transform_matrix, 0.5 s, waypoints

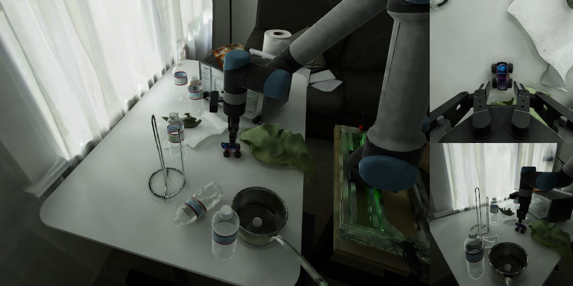R 469 23 90, 0 0 -100, 29 -96 0, 43. Camera 288 693 682, 26 -69 -67, -94 -35 0
matrix: 0.957 0.291 -0.005 0.469 0.291 -0.957 0.000 0.023 -0.005 -0.001 -1.000 0.090; gripper: 0.043

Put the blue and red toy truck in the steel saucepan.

matrix: 0.956 0.292 -0.007 0.469 0.292 -0.956 0.001 0.022 -0.007 -0.003 -1.000 0.049
